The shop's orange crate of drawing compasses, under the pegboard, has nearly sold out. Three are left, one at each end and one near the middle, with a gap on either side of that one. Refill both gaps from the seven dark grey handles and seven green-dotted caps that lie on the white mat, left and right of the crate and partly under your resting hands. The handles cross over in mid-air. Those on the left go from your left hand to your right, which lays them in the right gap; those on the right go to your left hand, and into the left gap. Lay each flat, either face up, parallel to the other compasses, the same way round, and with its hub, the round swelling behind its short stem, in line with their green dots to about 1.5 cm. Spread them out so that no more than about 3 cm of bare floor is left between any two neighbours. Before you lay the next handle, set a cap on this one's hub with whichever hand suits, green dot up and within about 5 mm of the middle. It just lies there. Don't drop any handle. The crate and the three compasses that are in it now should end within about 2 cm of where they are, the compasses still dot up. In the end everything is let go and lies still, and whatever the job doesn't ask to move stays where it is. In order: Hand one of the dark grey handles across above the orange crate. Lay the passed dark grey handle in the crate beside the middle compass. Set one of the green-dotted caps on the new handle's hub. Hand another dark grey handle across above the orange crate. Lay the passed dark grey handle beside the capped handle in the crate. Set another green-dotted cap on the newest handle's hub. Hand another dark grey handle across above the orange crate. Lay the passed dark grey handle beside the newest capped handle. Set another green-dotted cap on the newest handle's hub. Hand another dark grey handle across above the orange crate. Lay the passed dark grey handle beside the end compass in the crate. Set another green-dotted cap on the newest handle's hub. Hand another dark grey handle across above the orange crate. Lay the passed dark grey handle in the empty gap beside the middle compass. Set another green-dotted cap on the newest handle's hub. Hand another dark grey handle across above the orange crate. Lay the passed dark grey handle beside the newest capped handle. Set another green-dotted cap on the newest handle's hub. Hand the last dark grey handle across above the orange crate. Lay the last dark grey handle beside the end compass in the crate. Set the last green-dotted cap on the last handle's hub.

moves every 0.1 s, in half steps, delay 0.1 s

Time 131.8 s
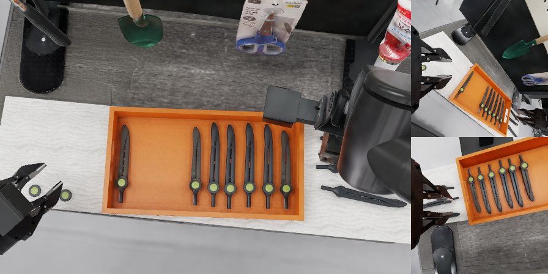C578 R551721295500600500525500597026e578613237 L439708279539569561566526429030e365614209

R529506516
R523506512
R513504509
R508506505500498500500
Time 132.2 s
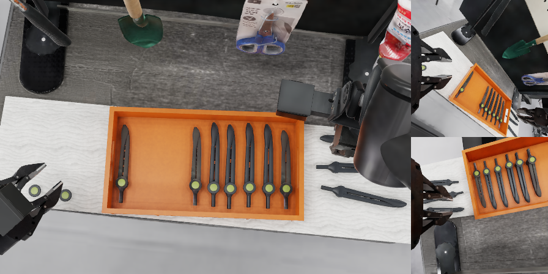C578 R555722298500600500524500597026e577614237 L439708279539569561566526429030e365614209

R508506505
R513506507
R513506507500498498500
R513508507
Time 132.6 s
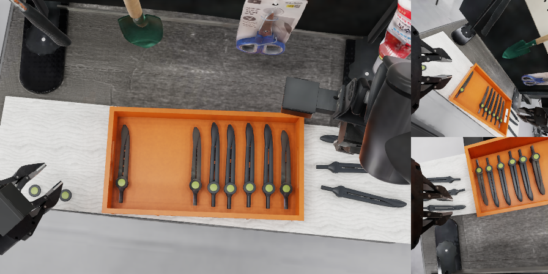C578 R557723299500600500522500598026e577614237 L439708279539569561566526429030e365614209

R508506503
R504502502
hold
hold
